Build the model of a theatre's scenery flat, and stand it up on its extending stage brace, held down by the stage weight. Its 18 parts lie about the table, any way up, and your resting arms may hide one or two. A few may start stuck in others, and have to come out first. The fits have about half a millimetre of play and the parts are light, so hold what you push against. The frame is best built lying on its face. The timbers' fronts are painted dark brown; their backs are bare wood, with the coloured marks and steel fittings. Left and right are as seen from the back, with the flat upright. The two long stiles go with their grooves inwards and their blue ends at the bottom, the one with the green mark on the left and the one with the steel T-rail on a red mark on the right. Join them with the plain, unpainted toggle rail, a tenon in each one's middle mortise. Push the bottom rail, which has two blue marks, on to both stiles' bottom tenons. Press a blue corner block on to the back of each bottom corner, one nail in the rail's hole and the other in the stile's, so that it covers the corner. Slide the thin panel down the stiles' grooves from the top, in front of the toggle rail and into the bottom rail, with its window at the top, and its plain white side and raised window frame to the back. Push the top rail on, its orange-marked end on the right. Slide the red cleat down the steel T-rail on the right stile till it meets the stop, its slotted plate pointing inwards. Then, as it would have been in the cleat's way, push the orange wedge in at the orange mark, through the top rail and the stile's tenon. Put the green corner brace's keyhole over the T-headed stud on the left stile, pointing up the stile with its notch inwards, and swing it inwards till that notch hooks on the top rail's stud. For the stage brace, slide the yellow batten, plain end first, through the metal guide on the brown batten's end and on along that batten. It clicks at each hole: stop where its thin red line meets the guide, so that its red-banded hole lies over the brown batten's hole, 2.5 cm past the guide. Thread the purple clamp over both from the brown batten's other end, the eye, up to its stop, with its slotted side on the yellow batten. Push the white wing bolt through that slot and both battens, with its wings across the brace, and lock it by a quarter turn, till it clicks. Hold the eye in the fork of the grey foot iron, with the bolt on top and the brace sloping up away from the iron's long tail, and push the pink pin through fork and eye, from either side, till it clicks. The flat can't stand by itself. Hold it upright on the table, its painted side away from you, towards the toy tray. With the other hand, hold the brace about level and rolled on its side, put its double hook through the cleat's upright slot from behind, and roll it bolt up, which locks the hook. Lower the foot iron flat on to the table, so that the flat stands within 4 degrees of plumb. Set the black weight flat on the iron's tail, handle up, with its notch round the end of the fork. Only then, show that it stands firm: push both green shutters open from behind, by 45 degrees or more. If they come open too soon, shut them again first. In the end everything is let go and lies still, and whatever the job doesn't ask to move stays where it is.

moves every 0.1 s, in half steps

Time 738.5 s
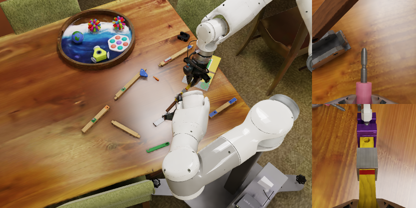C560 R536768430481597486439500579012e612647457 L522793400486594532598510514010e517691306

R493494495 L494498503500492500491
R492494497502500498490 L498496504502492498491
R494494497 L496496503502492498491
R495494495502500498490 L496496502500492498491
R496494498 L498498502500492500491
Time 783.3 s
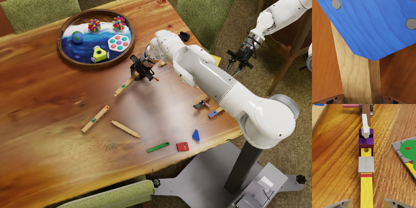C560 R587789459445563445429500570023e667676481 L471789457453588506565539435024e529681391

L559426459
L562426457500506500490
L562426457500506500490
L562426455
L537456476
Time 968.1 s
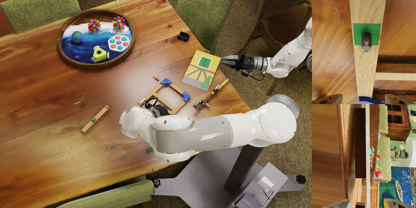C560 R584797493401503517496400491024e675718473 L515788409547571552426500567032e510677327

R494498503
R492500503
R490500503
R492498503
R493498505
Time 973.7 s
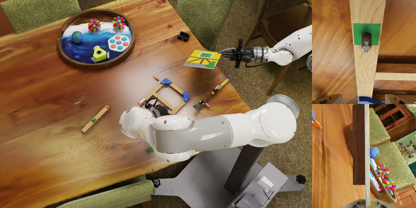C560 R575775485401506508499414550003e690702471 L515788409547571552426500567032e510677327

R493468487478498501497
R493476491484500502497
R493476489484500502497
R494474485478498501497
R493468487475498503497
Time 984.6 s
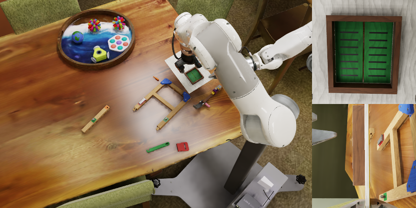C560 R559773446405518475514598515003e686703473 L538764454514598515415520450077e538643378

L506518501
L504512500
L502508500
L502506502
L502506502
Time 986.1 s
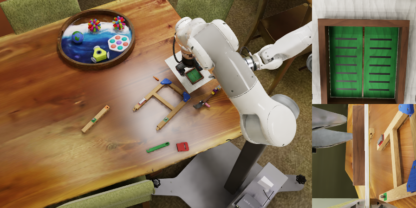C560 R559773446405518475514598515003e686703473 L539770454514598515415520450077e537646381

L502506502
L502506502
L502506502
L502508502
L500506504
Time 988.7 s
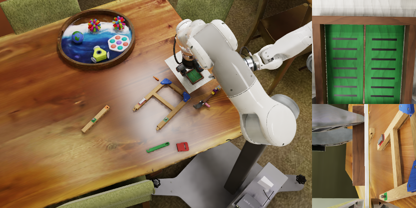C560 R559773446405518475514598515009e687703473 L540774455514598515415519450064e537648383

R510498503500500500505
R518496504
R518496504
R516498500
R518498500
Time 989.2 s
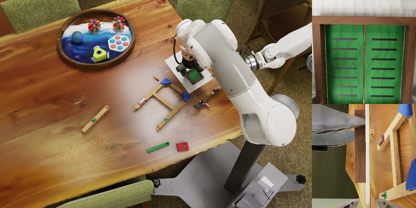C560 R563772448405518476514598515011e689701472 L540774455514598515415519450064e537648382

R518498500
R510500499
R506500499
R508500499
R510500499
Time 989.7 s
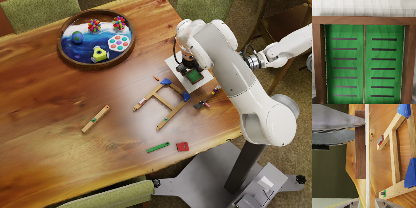C560 R565771448405517476514598515011e690700471 L540774455514598515415519450064e537648382

R508500499
R508500499
R508500499
R508500499
R508500499
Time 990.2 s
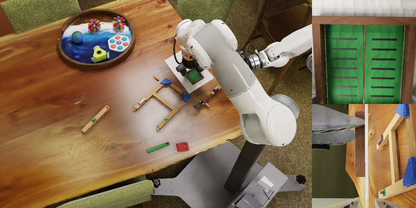C560 R567771449405518476514598515011e691699470 L540774455514598515415519450064e537648382

R508500497
R510500497
R510500499
R508500499
R504500498
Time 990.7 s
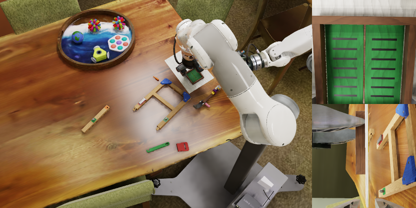C560 R568771449405518476514598515011e693698469 L540774455514598515415519450064e537648382

R506500499
R506500499
R506500499
R506500497
R506500497
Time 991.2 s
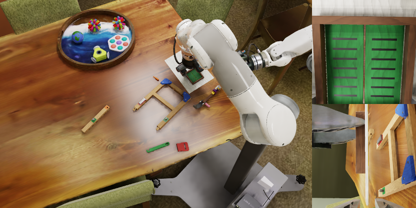C560 R569771449405518476514598515011e693698469 L540774455514598515415519450064e537648382

R506500497
R506500499
R506500499
R506500499
R506500499
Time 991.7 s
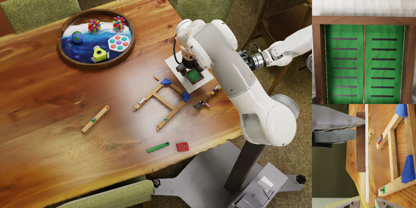C560 R570770450405518476514598515011e694697469 L540774455514598515415519450064e537648382

R506500499
R506500497
R504500497
R502502496
hold
hold
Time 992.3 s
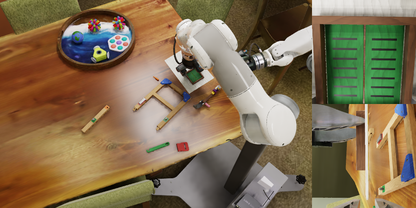C560 R571770449405518476514598515011e695697468 L540774455514598515415519450064e537648382

hold
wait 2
R508498503
R515496506
R505484505510496499500
R492472499518490500500
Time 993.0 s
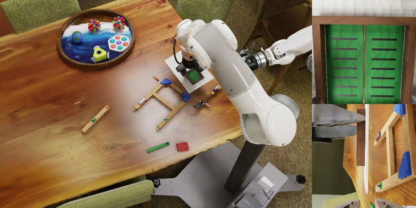C560 R573769449405519474514597519011e696695467 L540774455514598515415519450064e537648382

R472456497522488503533
R462456495526488501533
R474470497516492502519
R490486501
hold
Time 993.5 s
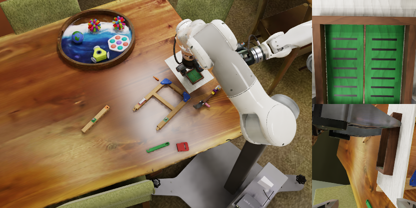C560 R568763449407522470512594532043e697693467 L540774455514598515415519450064e537648382

hold
L498500502e500500500
L487500505504500502490e496500498
L473498511507502505490e493502495
L458498513507504507490e491502493
L445496518511504509490e489504491
L433494520515504512490e486504486
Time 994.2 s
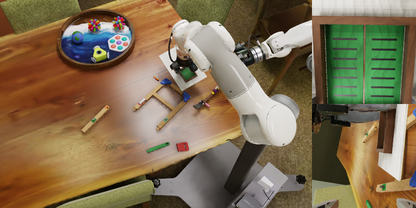C560 R568763449407522470512594532043e697693467 L531773459509597522413518455064e535649381

L423494519514506514490e482506484
L415492520514508516490e480508483
L411490517516512518490e480508481
L408488515516514518490e478508479
L407488507516514518490e477510477
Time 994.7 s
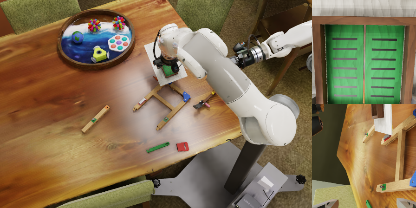C560 R568763449407522470512594532043e697693467 L509770464497593536406510467064e529651376

L405488503514516520490e477510475
L410492493512520520490e477512475
L413494487510524519490e475512473
L417498474506526519490e475514471
L422502464504526519490e476514469
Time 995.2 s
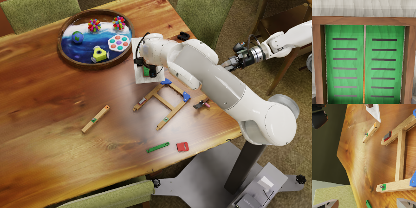C560 R568763449407522470512594532043e697693467 L488768461490588547401495489064e523654369

L427508453500528518490e478514467
L435516440496530516490e478514467
L442522431492530515490e480514467
L448530417488530515490e480516467
L455534408486532512490e482516468
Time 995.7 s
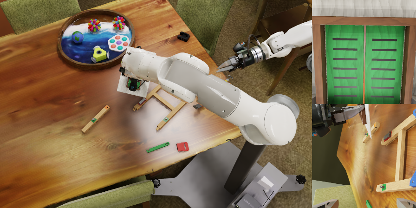C560 R568763449407522470512594532043e697693467 L474772447491589545403482516064e518657361

L458538396483530510490e484516468
L463542389479528508490e485516470
L470542384475528505490e485516472
L472540378473528505490e487516472
L474538378475524503490e489514473
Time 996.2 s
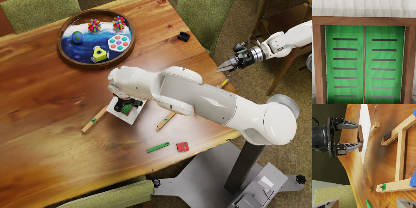C560 R568763449407522470512594532043e697693467 L466782419496595530413482546064e514661353

L478536379476522501490e491514475
L480532379474520501490e491512475
L483524387476518501490e493510477
L488520400478514499490e494508481
L490516412480512500490e496508485
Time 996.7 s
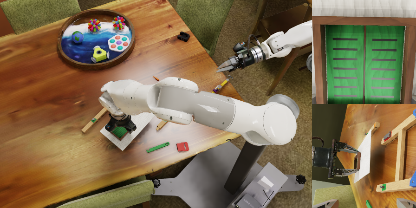C560 R568763449407522470512594532043e697693467 L462789388499600507424495565064e512664347

L490512430484510498490e497508490
L492508447488506499490e497506492
L494504467494504501490e499502494
L498502486e500500498
L498500496
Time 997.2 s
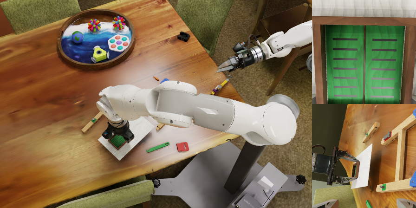C560 R568763449407522470512594532043e697694467 L461791379500600501427499568064e512665345

hold
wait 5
R490504497508496501500
R480510496516492502500
R476512497518490502500
R476514499518490500500
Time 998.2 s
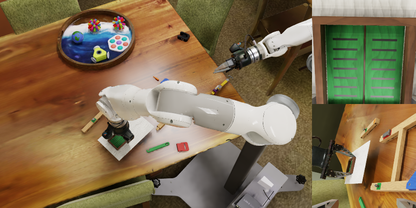C560 R564765448409524467509590542043e694695469 L461791379500600501427499568064e512665345

R476512499518490500500
R476512497518490502500
R478514497520490502500
R476514497520490502500
R476512497518490502500
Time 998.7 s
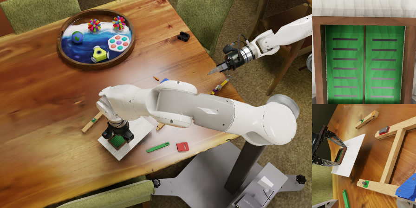C560 R559768447411528463503583556043e689698472 L461791379500600501427499568064e512665345

R476512497518490502500
R476512499518488502500
R476512499518488502500
R476514499518490504500
R476514497518490504500
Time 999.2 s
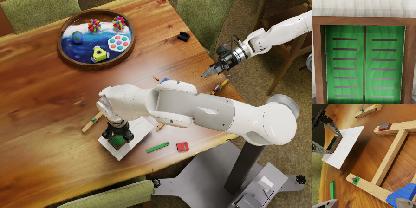C560 R552771445415533459494572569043e681701476 L461791379500600501427499568064e512665345

R476514497518488502500
R476512499518488502500
R476512499516488504500
R476514497516488504500
R476514497518488504500
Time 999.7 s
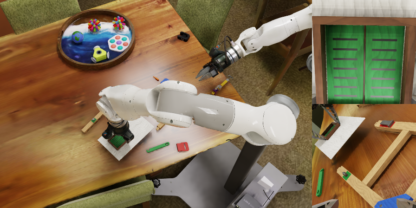C560 R546774444419537455484561578043e674704478 L461791379500600501427499568064e512665345

R476512497518488504500
R476512499516488504500
R476512499516488504500
R478512497516486504500
R478512495516486504500
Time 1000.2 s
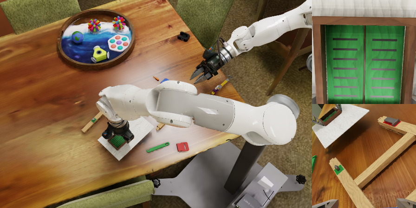C560 R540777443423541451473549583043e666706480 L461791379500600501427499568064e512665345

R476514497515486506500
R476514497515486506500
R478514499516488504500
R478514497516486504500
R478514495513486506500
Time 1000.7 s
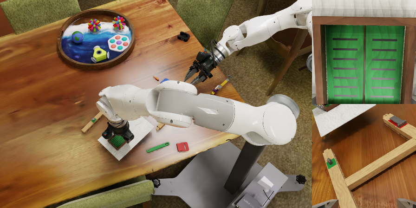C560 R533780442427544447460535585043e657707481 L461791379500600501427499568064e512665345

R478516497513486506500
R480518498516486504500
R478514497515486506500
R478514495513486506500
R480516498514486504500
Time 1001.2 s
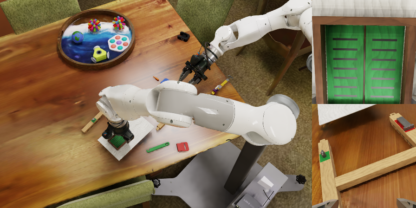C560 R527784441432547444448523582043e648708481 L461791379500600501427499568064e512665345

R488510499508492503500
R488508501508492503500
R488514499510488503500
R486510496507490505500
R492510501506494503500
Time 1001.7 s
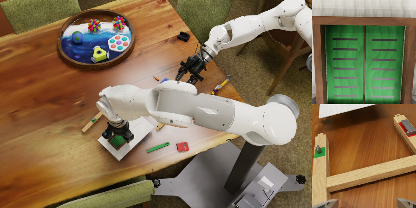C560 R523785441435549442441515579043e641709480 L461791379500600501427499568064e512665345

R494510499506494501500
R494508497506494501500
R496506498504494502500
R498506498504496502500
R498508500504496500500
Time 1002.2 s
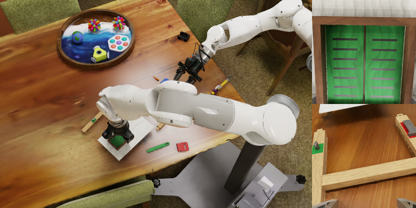C560 R522786440436550441438511577043e638709480 L461791379500600501427499568064e512665345

R496508498504496500500
R496506498504496502500
R496506500504496502500
R496508500504496500500
R498508498504494500500
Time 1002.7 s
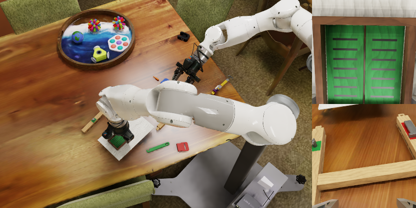C560 R520787440437551441435508575043e636710479 L461791379500600501427499568064e512665345

R498506498504494500500
R496506500
R496506500504496502500
R498506498504494502500
R498508498
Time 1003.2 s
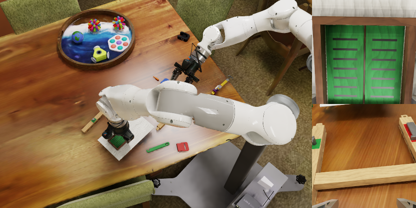C560 R519788440439551440432505573043e633710479 L461791379500600501427499568064e512665345

R500506500
R500506500504496500500
R500506498
R498504498
R500506498502496500500
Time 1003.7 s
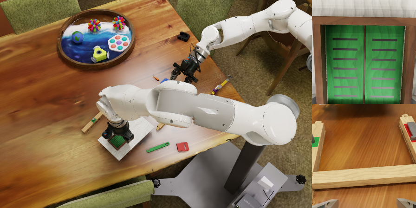C560 R518789440440552439431503572043e632710478 L461791379500600501427499568064e512665345

R500506498
R500506498504498500500
R500506500504496502500
R498504498
R498506500
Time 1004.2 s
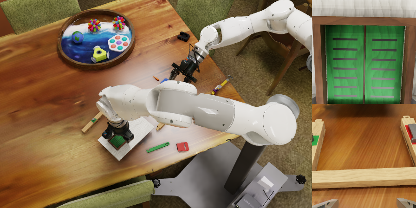C560 R517789439440552439429501570043e630710477 L461791379500600501427499568064e512665345

R500506498502496500500
R498506498
R498506498504496500500
R502506498
R502504498
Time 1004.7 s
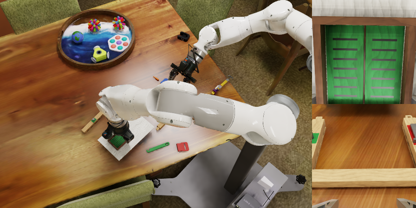C560 R516790439442553439427500569043e628711477 L461791379500600501427499568064e512665345

hold
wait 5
R497508496 L500510500
R491514491 L500520500
R493512493 L502518500
R495512495 L500508502
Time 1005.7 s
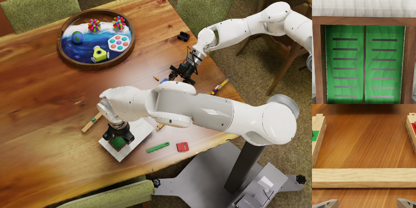C560 R515792438442553438427499568043e626712476 L461794379500600500427500568064e512666346

R493514495 L498504504
R493514491 L500504502
R493512495 L500506502
R494512497 L500508502
R495510495 L500508502
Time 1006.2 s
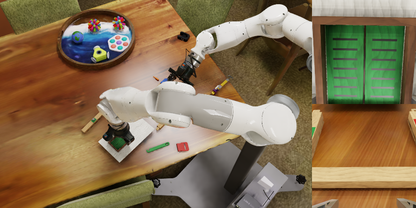C560 R513795436442553438427499568043e624714474 L461795379500600500427500568064e511667346

R496508498 L500506504
R496506498 L500506504500498500490
R496506498 L500508502
R496506498 L500508502
R496506498 L500508502
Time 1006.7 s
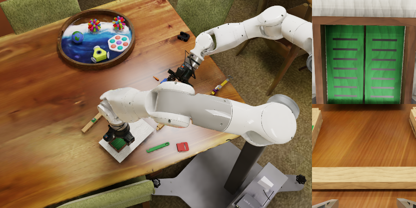C560 R513796435442553438427499568043e623715473 L461797379500600500427500568064e511668347

R496506498 L498506502
R496506498 L498506502
R496506498 L500508502
R496506498 L500508502
R496506498 L500508502
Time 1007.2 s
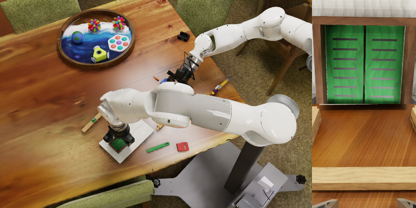C560 R512797434442553438427499568043e622715473 L461798378500600500426500568064e511670347

R496506498 L500506504
R498504500 L500504504
R498502498 L500504504
R496502498 L500506502
R496504498 L500506502
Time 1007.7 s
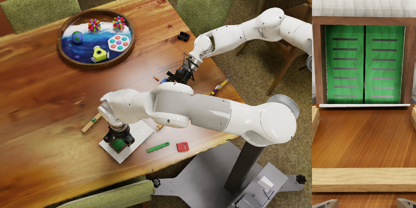C560 R511798433442553438427499568043e622716472 L461799378500600500426500568064e511670348

R498504498 L500504502
R498504498 L500504504
R496502498 L500504504
R496502498 L500506504
R496502500 L500506502
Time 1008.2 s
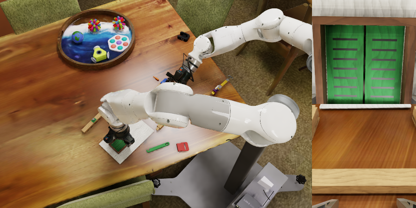C560 R511799433442553438427499568043e621716471 L461800379500600500426500568064e510671348

R496502498 L502504502
R496502498
R496504498
R496502498
hold
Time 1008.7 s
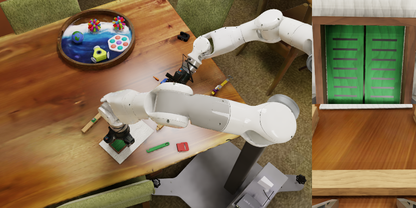C560 R510799432442553438427499568043e620717471 L461801379500600500426500568064e510671348

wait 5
L500502500
hold
L498504500
L498504500
L500500500
hold
L500498500
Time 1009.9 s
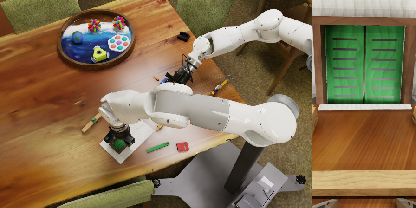C560 R510799432442553439427499568043e620717471 L461801379500600500426500568064e510672348

hold
hold
hold
hold
L498498498500500500514
L498500498500500500505
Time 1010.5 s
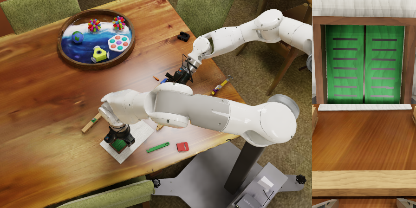C560 R510799432442553439427499568043e620717471 L461801379500600501426500568068e510671348

hold
hold
hold
hold
hold
L500500500500500500460
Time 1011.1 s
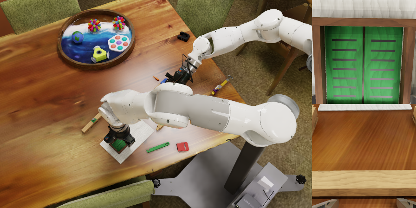C560 R510799432442553439427499568043e620717471 L461801379500600501426499568067e510671348

L500500500500500500460
L500500500500500500460
L500500500500500500460
L500500500500500500460
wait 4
L502498502
L504498502
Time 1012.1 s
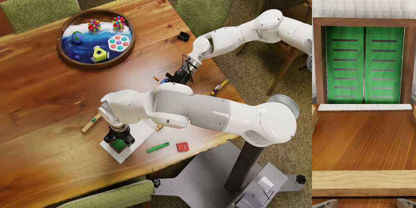C560 R510799432442553439427499568043e620717471 L461801379500600501426500568064e510671348

L505496505
L505496507
L503496508
L503496508
L505496511
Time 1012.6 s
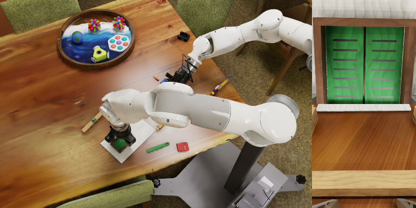C560 R510799432442553439427499568043e620717471 L462801380500600500426500568064e511671348

L505496511
L505496511
L505496511
L505496513
L505494513
